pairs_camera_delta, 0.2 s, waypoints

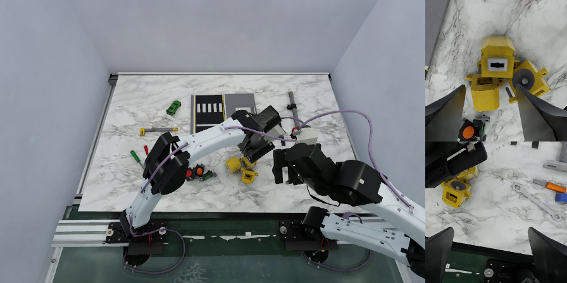R 237 83 689, -11 -24 96, 98 -16 7, 86. L 134 48 835, 28 29 91, 52 75 -40, 58. Camera 840, 0 -49 -87

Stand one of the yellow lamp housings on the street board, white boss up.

R: position x=+0 y=+0 z=+0 rotation rx=+0.0 ry=-0.1 rz=+0.0 | L: position x=+3 y=+5 z=+4 rotation rx=-1.4 ry=+1.4 rz=+1.4 grip=-1
